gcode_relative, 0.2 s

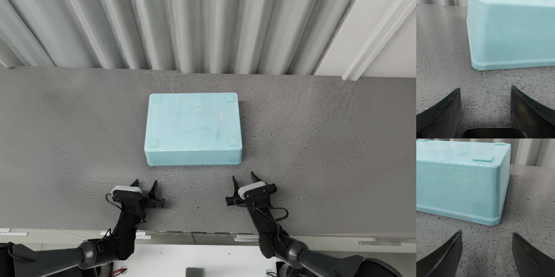R 266 -146 43, 90 29 -33, 30 -95 -2, 54. L 245 157 28, 90 -14 -40, -11 -99 8, 54. Camera 9 -37 805, 46 0 -89, 2 -100 1

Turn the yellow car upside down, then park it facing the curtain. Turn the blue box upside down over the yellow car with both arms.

T1 G91 G1 X-0.3 Y0.0 Z0.1 A0.0 B0.0 C0.0 S55.2
T2 G91 G1 X0.0 Y-0.4 Z0.2 A-0.1 B0.0 C0.1 S54.3
